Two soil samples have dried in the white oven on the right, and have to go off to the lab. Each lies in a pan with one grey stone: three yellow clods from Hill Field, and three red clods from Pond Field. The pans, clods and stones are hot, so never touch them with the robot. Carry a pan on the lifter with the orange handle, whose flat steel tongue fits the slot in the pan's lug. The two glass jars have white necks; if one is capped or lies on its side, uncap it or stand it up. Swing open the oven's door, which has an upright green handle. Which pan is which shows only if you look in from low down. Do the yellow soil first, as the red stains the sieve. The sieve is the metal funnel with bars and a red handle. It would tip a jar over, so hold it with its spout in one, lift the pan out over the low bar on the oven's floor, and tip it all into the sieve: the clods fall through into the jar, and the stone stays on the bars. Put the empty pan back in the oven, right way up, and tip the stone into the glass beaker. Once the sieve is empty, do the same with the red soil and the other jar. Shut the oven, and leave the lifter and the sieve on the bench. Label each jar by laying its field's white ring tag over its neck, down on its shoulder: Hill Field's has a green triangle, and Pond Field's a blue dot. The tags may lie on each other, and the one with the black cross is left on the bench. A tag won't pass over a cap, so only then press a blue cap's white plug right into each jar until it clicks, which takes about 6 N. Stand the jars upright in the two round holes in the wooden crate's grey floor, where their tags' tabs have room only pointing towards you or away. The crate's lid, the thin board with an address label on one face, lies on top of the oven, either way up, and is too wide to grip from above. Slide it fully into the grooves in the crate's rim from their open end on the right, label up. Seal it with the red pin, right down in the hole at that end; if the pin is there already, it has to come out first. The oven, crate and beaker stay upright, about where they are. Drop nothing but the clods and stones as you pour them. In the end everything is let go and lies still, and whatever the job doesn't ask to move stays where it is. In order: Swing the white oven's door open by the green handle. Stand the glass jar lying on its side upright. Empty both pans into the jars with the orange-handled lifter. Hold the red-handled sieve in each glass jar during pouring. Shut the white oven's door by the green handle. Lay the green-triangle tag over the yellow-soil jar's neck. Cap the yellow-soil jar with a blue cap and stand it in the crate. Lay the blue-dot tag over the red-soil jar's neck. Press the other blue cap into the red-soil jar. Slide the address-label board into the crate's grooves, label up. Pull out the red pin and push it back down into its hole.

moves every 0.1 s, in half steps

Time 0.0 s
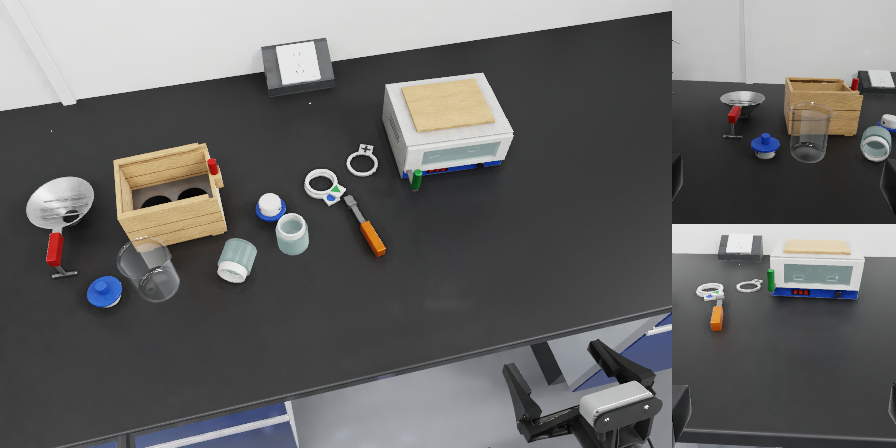C555 R566657311473526593595491530099 L429654280485500599599497515099

R497502512496500499500 L495498511498500500500
R496504526492502498500 L492498525494498499500
R492488537493500496460 L497482540494502501481
R488468544497500497460 L502458548498506502481
R484436554494500499460 L518426559498514502491
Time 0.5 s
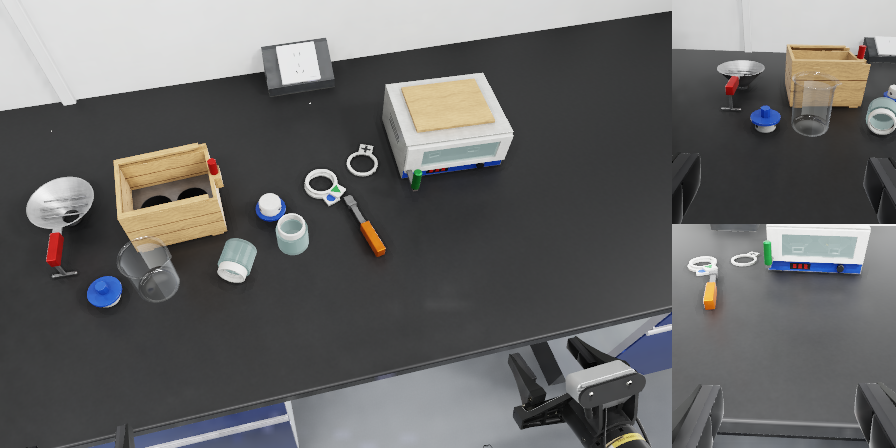C555 R565660316475538589595492531058 L429659285486515598599497515081

R480408563492498498469 L532396570498520500500
R475400568492498498483 L536392578498522500500
R474412570490498500495 L536404578494520499500
R477430560490498500500 L532420570494516501500
R476440564490500500500 L533432573492514500500
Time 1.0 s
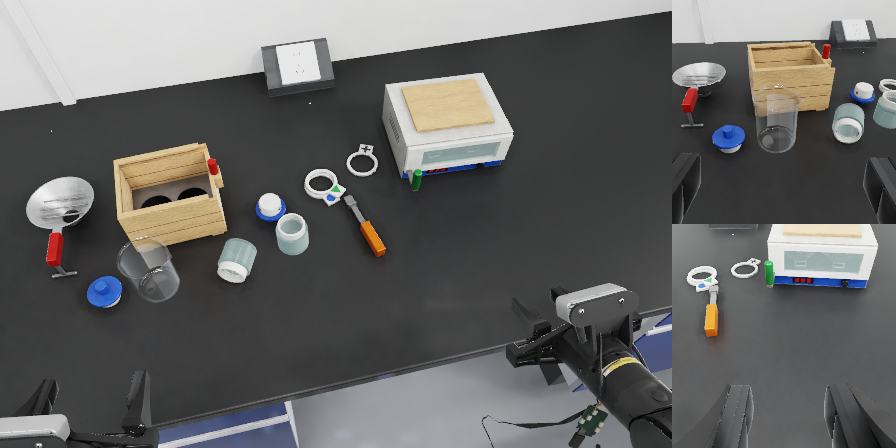C555 R561647329475548584594493532034 L435647298499527596600498502081

R472442570490500498500 L534440579489512502500
R475446568492500500500 L532444577491512502500
R474450572494500501500 L534454579491508502500
R473456576492498498500 L537464584491508504500
R474458572494500499500 L536468580493506505500
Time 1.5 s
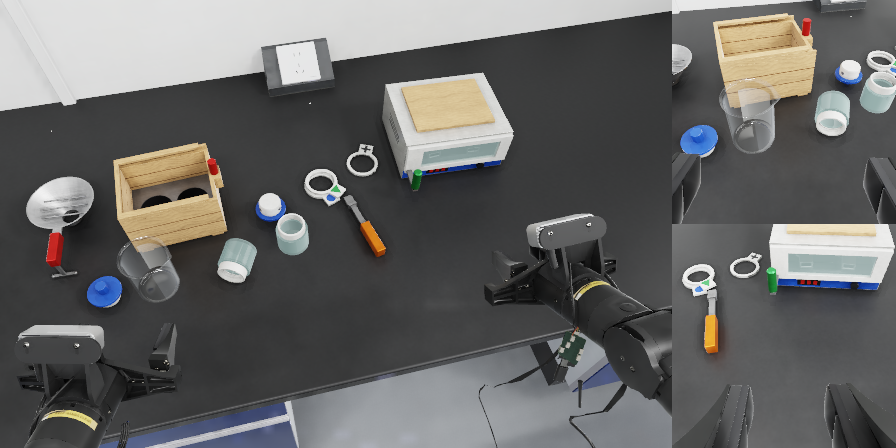C555 R556642343476559577594496533034 L441647312504545589600499496081

R472460572494500499500 L536478578492504507500
R471464576494500499500 L536482578494502507500
R474468572496500499500 L534484571494502507500
R474472572496500499500 L534492569494502507500
R472476574496500499500 L534498567494502509500
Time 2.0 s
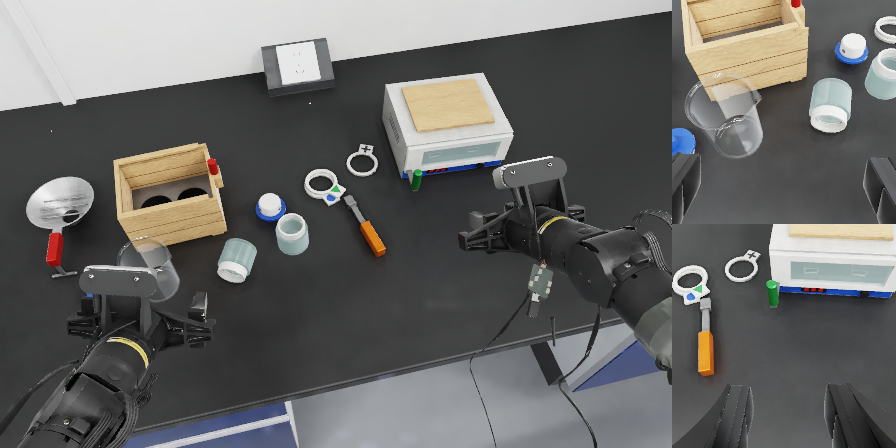C555 R551643358478567571594496533034 L446653324502557582600504495081

R473476568496502499500 L533498563494502507500
R473480568498502500500 L532500560496502509500
R472482570498502500500 L532502560497500512500
R476480564498500500500 L531500556498500510500
R474484562498500500500 L529500554499498512500
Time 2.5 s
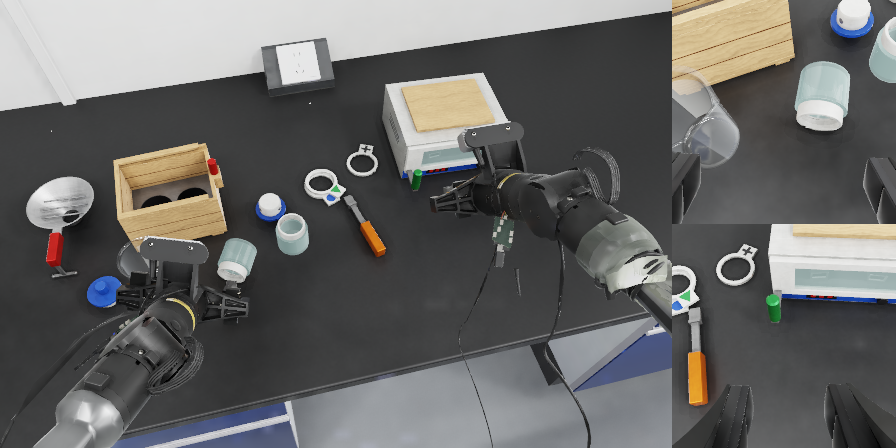C555 R546649373480574564595498532034 L452665335498568574599510493081

R474486562498500498500 L529502554501500513500
R475484558500502500500 L528498551501498513500
R475488556500502500500 L526496549504498511500
R477490556502502498500 L525492546506498511500
R479484551502502498500 L521484544508496512500
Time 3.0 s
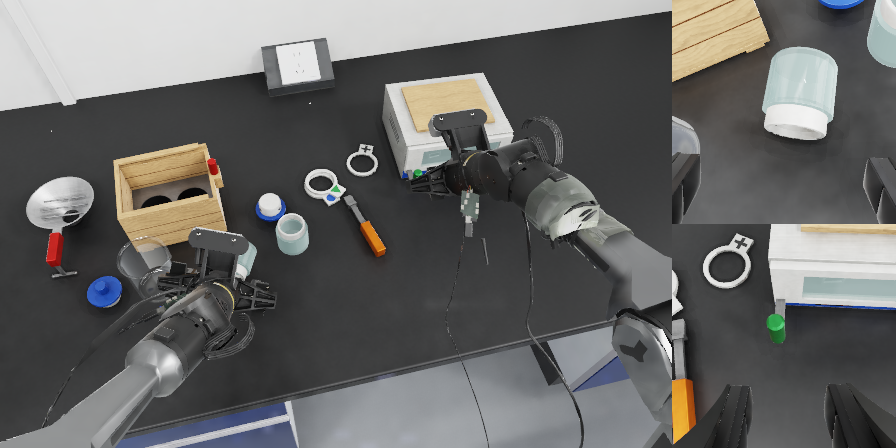C555 R540661388483581556595498531034 L458679344493574567598518490081

R482478543504502499500 L515470536510496510500
R484470533504500501500 L508456528513496507500
R488462528506500501500 L503446523513496505500
R489454522508500502500 L500440520514496503500
R490446516510500502500 L500438520514496503500
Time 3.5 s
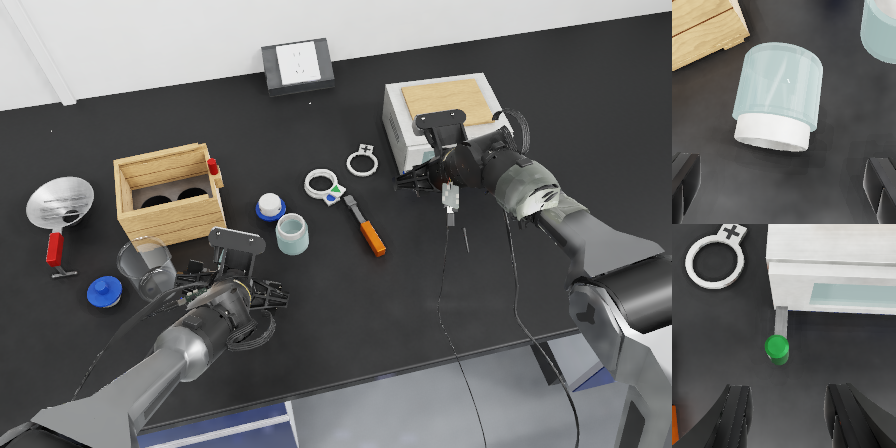C555 R538669394485585551595498530034 L461684347491575565597521490081

R494438511512500503500 L498434518516496503500
R494434509511500505500 L499432516516496503500
R494434509511502505500 L497428514516496501500
R494434511511502505500 L495426513516498501500
R494436511511502505500 L495426513516498501500
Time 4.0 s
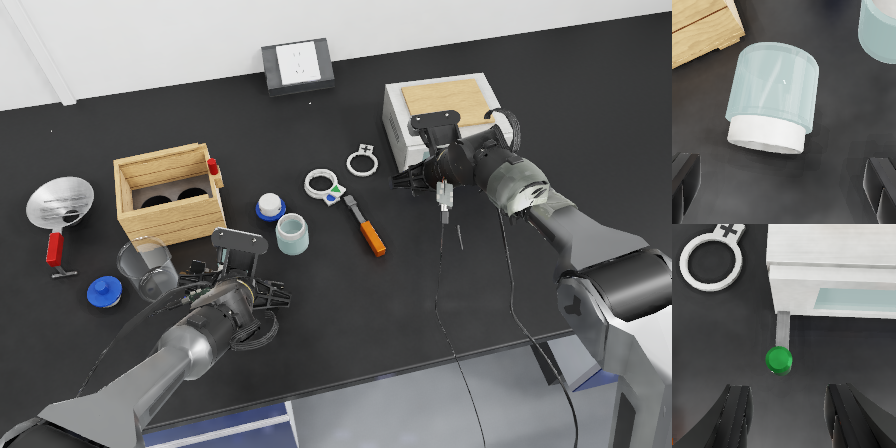C555 R536673397486586550595498530034 L462685347491575565597521490081

R495434511514500503500 L493426513516496503500
R496428507514500503500 L494434511514496503500
R497422503514500503500 L498450510510498500500
R497418503516500503500 L499472504
R498418502516500503500 L500490500
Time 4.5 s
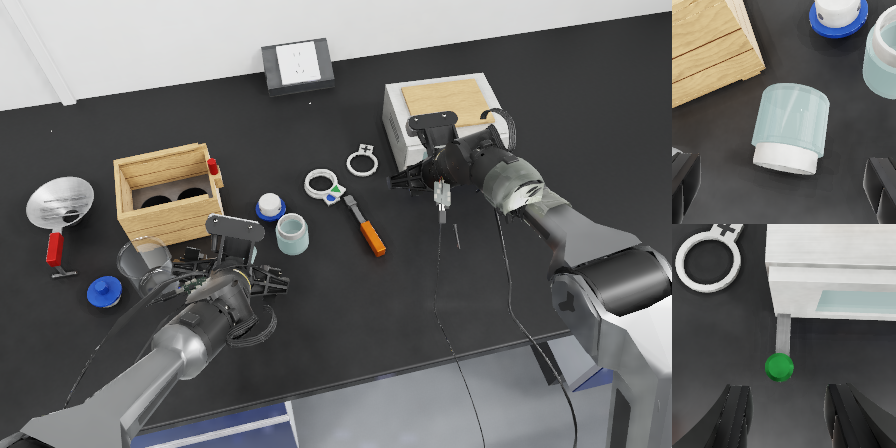C555 R536674398486586549596499530034 L461677349489571570597522493081

R498420502514500503500
R498420502514500503500
R498424502514500503500
R500438500512500503500
R500462500508500502500
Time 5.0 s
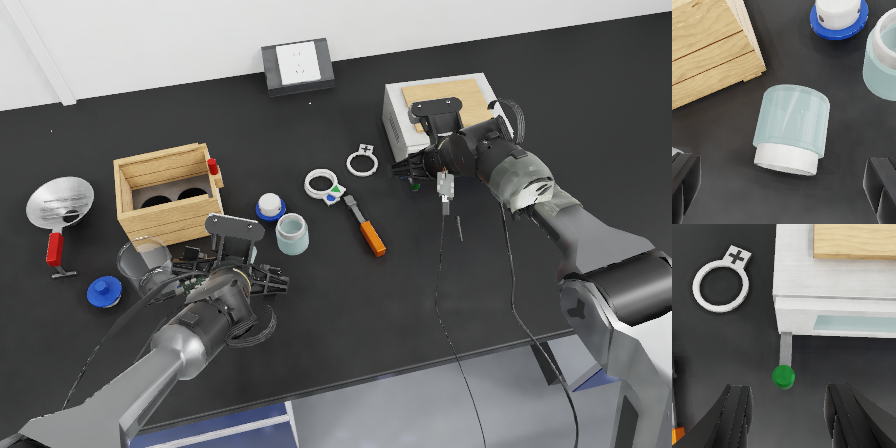C555 R536665398485583554596498529034 L461677349489571570597522493081

R500486500
hold
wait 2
R498524508 L495518515
R492546517 L492532529500500498500
R491558525502498500500 L487548540
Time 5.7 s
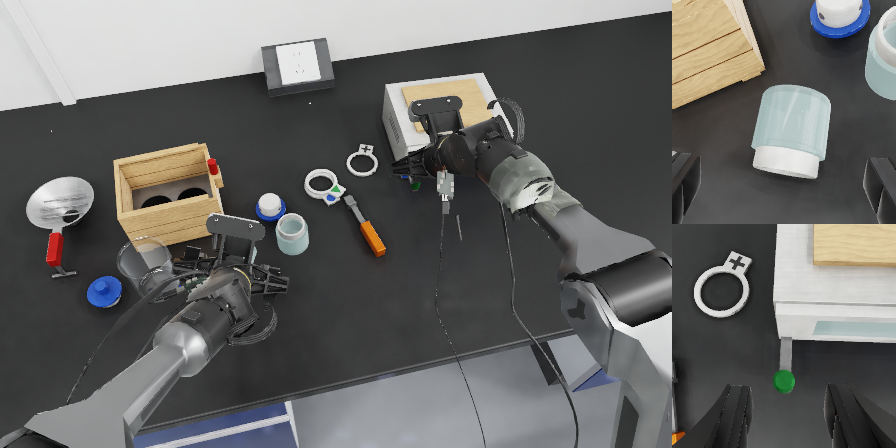C555 R535666399485582555596498529034 L461679351489571569597523492081

R490566528 L486556546
R491556525 L486554544
R496546520498500500500 L489546543
R497526516 L492534535
R497512512 L496526530502500500500
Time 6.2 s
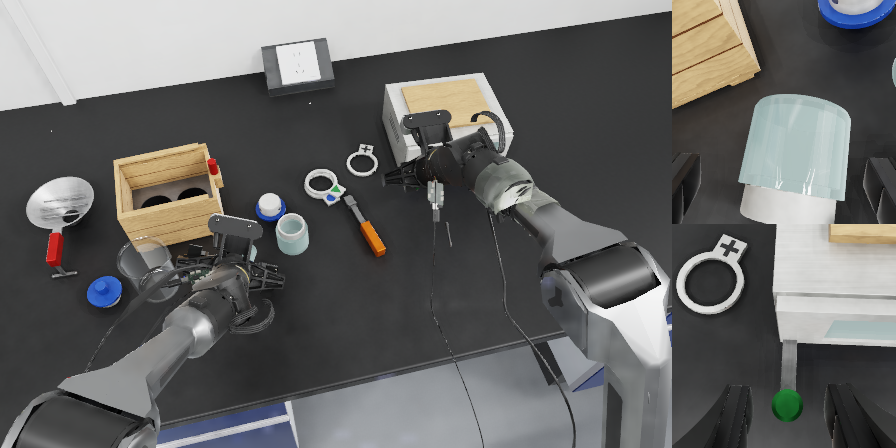C555 R534676402485583553595498530034 L458689358489572569597523492081

R499504506 L498516520
R501504504 L497508512
R501504504 L498502508
R499504504 L498500508
R499504504 L498500508
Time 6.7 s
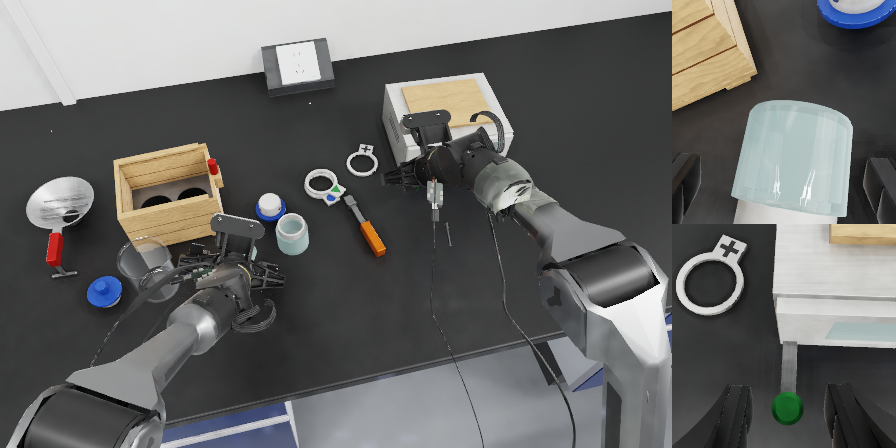C555 R534676402485583553595498530034 L458690359489571569597524492081

R499502504 L499500506
L497502503
L497500503
hold
hold
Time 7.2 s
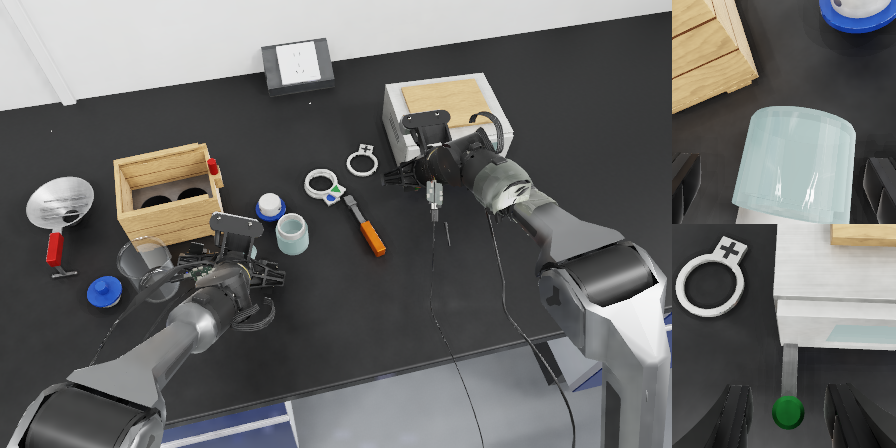C555 R534676403485583554595498530034 L458690360489571570597523492081

hold
hold
R500500500500500500472 L500500500500500500462
R500500500500500500472 L500500500500500500462
R500500500500500500487 L500500500500500500477
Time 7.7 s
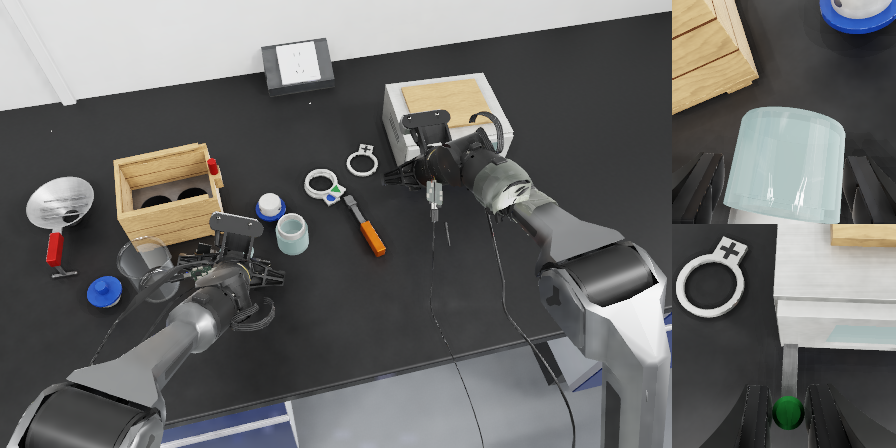C555 R534676403485583554595498530015 L458690360489571570597523492058

R500500500500500500493 L500500500500500500486
R500500500500500500492 L500500500500500500486
R500500500500500500492 L500500500500500500486
hold
hold
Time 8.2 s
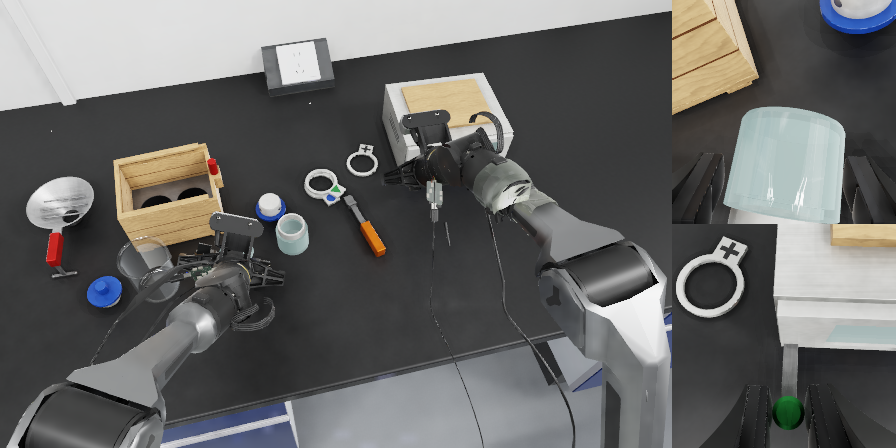C555 R534676403485583554595498530015 L458690360489571570597523492058

R516498473502498502490 L498466498500498498490
R534496446 L495430495500496498490
R552500421499496504490 L497406495499504506490
R564502416500494502490 L497390495499512512490
R575500418 L500420498500530529490
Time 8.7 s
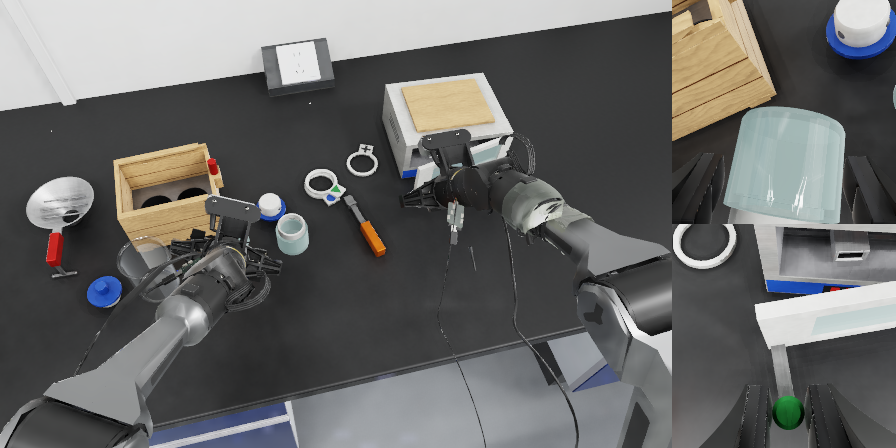C555 R541676390483583553594498534015 L457679359488572568596527488058

R581502421500496502490 L502454498499546543490
R587502431500494502490 L504476501498554549490
R591502438500494502490 L506482501497556553490
R594502445498494502490 L506482501497556553490
R597504450497492503490 L506482501497556553490
